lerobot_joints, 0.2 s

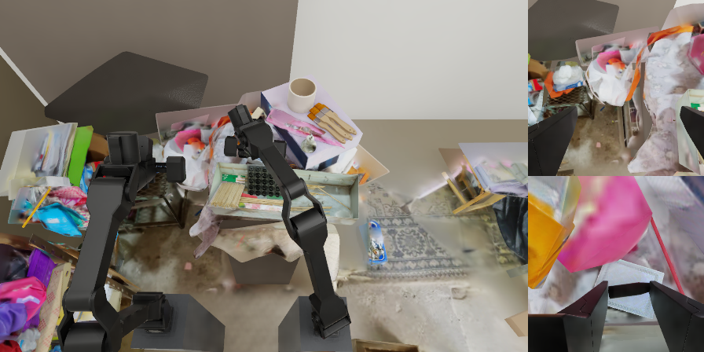R joints 27 129 120 -58 16 30, 490 -27 50, 46 -6 -88, -10 -100 2, 30. L joints 0 71 73 -45 0 1, 352 236 190, 73 1 -68, 1 -100 -1, 86. Camera -82 -47 864, 51 0 -86, 2 -100 1
{"right_j1.pos": 27.3, "right_j2.pos": 128.9, "right_j3.pos": 120.5, "right_j4.pos": -58.4, "right_j5.pos": 15.7, "right_j6.pos": 29.5, "right_grip.pos": 35, "left_j1.pos": 0.5, "left_j2.pos": 71.1, "left_j3.pos": 73.0, "left_j4.pos": -45.0, "left_j5.pos": -0.1, "left_j6.pos": 0.6, "left_grip.pos": 100}

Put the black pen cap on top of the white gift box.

{"right_j1.pos": 27.3, "right_j2.pos": 128.9, "right_j3.pos": 120.5, "right_j4.pos": -58.4, "right_j5.pos": 15.8, "right_j6.pos": 29.6, "right_grip.pos": 51, "left_j1.pos": 0.5, "left_j2.pos": 71.1, "left_j3.pos": 73.1, "left_j4.pos": -45.0, "left_j5.pos": -0.1, "left_j6.pos": 0.6, "left_grip.pos": 100}
